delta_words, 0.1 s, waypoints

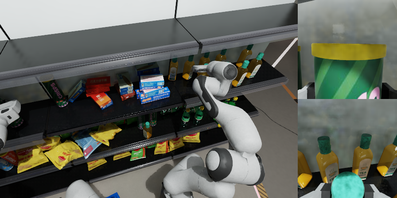R 355 631 815, -6 54 84, 100 -1 7, 33. L -788 640 524, -53 9 84, 85 0 53, 67. Camera 1248, 0 75 66, 100 1 0

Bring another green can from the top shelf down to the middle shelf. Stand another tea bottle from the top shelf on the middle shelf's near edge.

R left 2 up 22 near 2 tipaway 0 close 6 L right 2 up 26 near 2 tipaway 0 close 7
